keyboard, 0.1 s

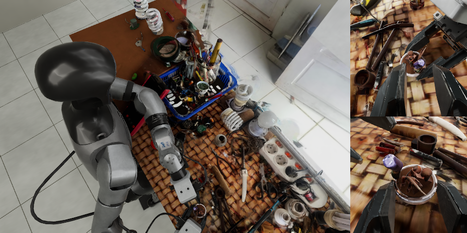R 78 752 4, 56 35 75, 80 0 -60, 41. L 56 695 29, 42 57 -70, -90 15 -41, 27. Camera 778, 0 91 42, 100 0 0

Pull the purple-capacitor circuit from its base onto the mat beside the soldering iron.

R> d1 r1 s1 x9 L> d3 f3 s2 x1
